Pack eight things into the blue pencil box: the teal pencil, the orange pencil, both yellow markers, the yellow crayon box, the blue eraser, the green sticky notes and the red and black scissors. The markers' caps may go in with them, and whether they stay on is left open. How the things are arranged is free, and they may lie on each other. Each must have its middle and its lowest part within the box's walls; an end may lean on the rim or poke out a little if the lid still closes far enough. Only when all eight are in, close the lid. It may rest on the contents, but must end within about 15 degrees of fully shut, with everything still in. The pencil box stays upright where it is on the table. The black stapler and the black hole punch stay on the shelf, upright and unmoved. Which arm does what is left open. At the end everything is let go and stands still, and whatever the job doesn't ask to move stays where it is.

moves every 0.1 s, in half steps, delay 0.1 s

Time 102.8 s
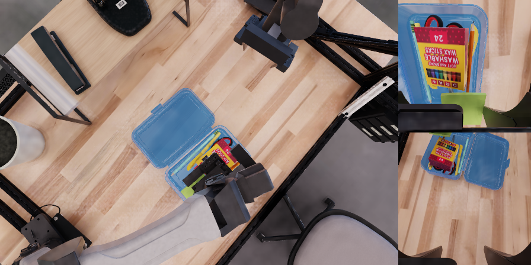C586 R542650307470584455416500555074 L508664222498600503567504426074

L498558497526498525500
L497560499522496522500
L496552505518496520500
L498538508512496514500
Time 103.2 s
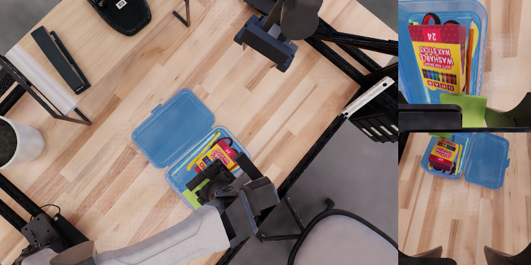C586 R542650307470584455416500555074 L508669221490599512565516426074

L500528509509496508500
L503524505506498506500
L501524502504498507500
L501518502502498503500
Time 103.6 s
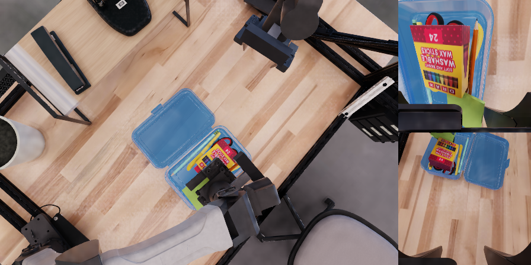C586 R542650307470584455416500555074 L508670222489598515566519427074

L499508498498500501500
L499484498490500494500
L496468498484500488500
L495458499477502481500
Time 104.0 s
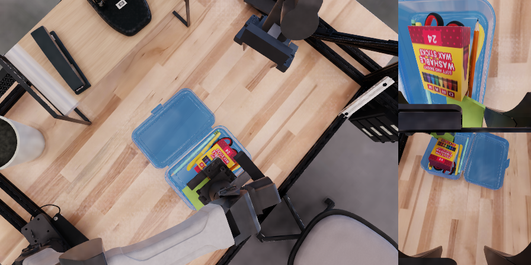C586 R542650307470584455416500555074 L508671222488598513566518427074

L491448508474502475500
L485448513478502478500
L485458513483504482500
L487464505489506488500
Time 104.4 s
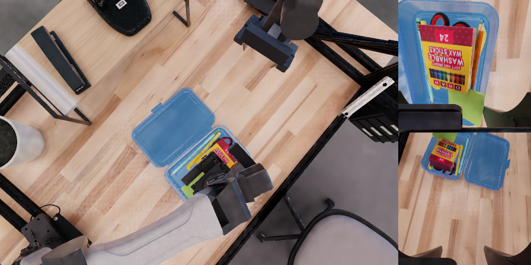C586 R542650307470584455416500555074 L506665224496600503568505427074

L489466501492506491500
L491450500496504493500
L491434500496504493500
L495436515500502491500
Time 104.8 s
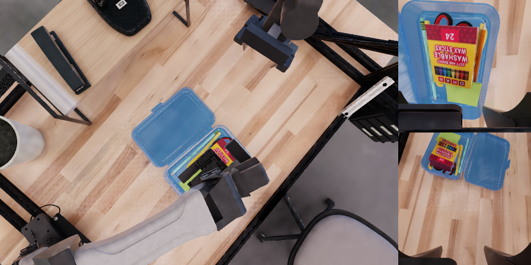C586 R542650307470584455416500555074 L504662224494600499567503426074

L502442529503502485500
L489456553504502484500
L476466571507502484500
L466472582507502484500
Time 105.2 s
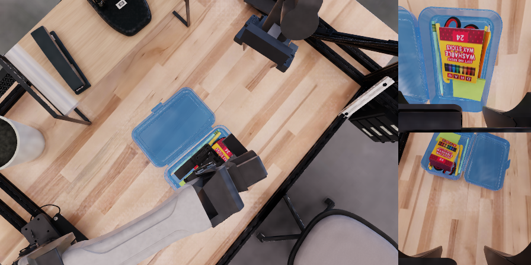C586 R542650307470584455416500555074 L503658230499600501568502427074

L470478561505504488500
L463484556505506493500
L463488560505508493500
L460488571507508492500
